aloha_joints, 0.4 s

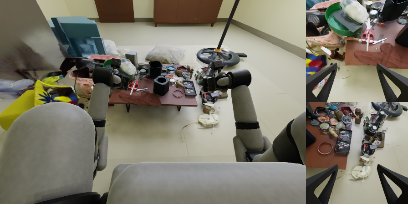R joints -4 17 6 -129 7 80 -2, 594 -276 179, 74 -11 -66, 1 -98 18, 89. L joints -6 17 4 -128 9 81 -2, 599 259 184, 74 8 -66, -4 -99 -17, 89. Torso joints 22. Base. Camera 66 62 579, 70 0 -72, 0 -100 1
[-0.099, 0.292, 0.073, -2.237, 0.149, 1.410, -0.035, 0.99, -0.078, 0.304, 0.097, -2.245, 0.130, 1.405, -0.039, 0.99, 0.022, 0.000, 0.000, 0.000]

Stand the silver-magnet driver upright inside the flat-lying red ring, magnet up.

[-0.099, 0.292, 0.073, -2.237, 0.149, 1.409, -0.035, 0.99, -0.078, 0.304, 0.097, -2.245, 0.130, 1.404, -0.039, 0.99, 0.022, 0.020, 0.000, -0.002]
